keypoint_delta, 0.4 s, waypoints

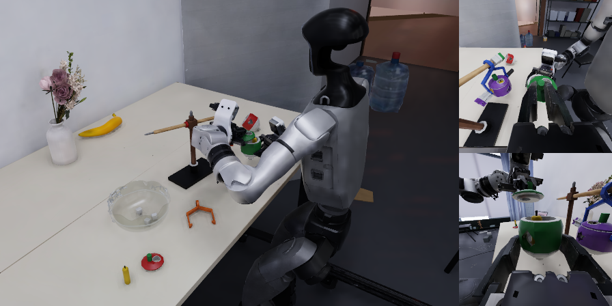R 65 613 1018, -84 -17 -51, -52 1 85, 60. L 37 528 980, 56 31 77, 82 -4 -57, 10. Camera 718, 0 52 85, 100 0 0

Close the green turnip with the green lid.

R500500500492500513508500488 L504488530504514488523512479
